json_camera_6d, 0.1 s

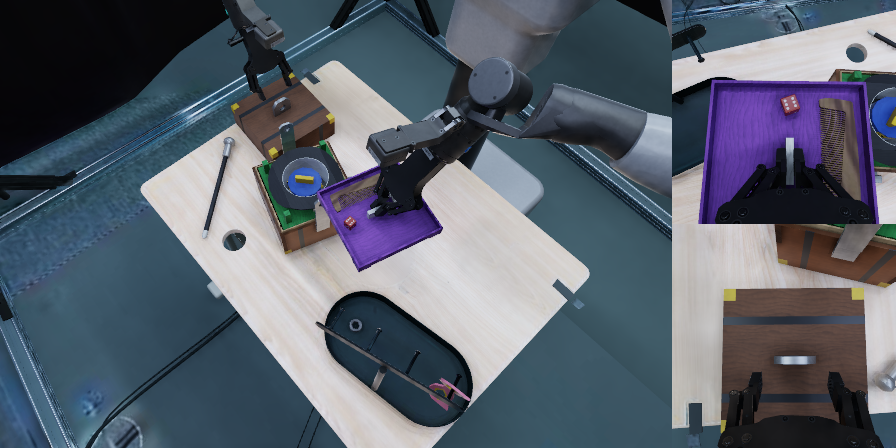R -135 -300 998, 30 74 60, -80 54 -27, 61. L 69 -24 743, -57 60 56, -45 -80 40, 7. Camera 879, 0 -45 -90
{"right": {"position": [-0.135, -0.300, 0.998], "rotation": [0.527, 0.394, -0.753, -0.795, 0.540, -0.274], "gripper": 0.061}, "left": {"position": [0.069, -0.024, 0.743], "rotation": [-0.687, 0.019, -0.727, -0.446, -0.800, 0.400], "gripper": 0.007}}

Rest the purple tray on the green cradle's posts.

{"right": {"position": [-0.135, -0.300, 0.998], "rotation": [0.526, 0.394, -0.753, -0.796, 0.540, -0.274], "gripper": 0.062}, "left": {"position": [0.044, -0.042, 0.739], "rotation": [-0.688, 0.003, -0.726, -0.431, -0.807, 0.405], "gripper": 0.000}}
